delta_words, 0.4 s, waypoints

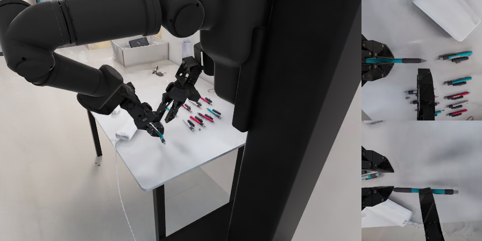R -71 549 877, -44 89 -8, -84 -44 -31, 29. L -78 559 791, 37 83 41, 83 -49 27, 11. Camera 617, 1 54 84, 100 -1 0

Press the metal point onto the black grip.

R right 10 up 15 away 60 tipaway 2 cw 1 tipright 9 open 1 L away 1 tipaway 0 close 11
